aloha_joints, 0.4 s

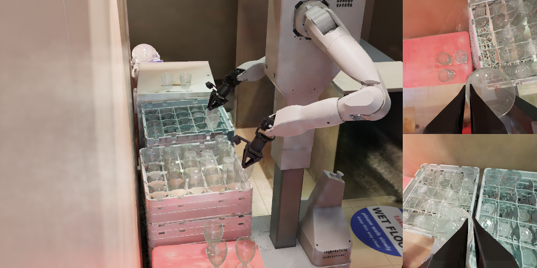R joints 34 -30 7 122 -33 -36 -11, 377 -234 317, 69 19 -70, 20 -98 -7, 10. L joints -29 65 -20 -121 68 29 -34, 337 331 289, 48 -4 -87, -18 -98 -6, 8. Torso joints -66. Base. Camera 854 2130 1381, -16 -88 -45, -98 18 0
[-0.508, 1.127, -0.345, -2.112, 1.191, 0.514, -0.586, 0.09, 0.586, -0.532, 0.115, 2.129, -0.568, -0.631, -0.185, 0.11, -0.066, 0.000, 0.000, 0.000]

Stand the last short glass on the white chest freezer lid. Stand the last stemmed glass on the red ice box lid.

[-0.547, 1.161, -0.316, -2.075, 1.200, 0.460, -0.553, 0.00, 0.660, -0.537, -0.004, 2.130, -0.616, -0.593, -0.173, 0.00, -0.066, 0.000, 0.000, -0.001]
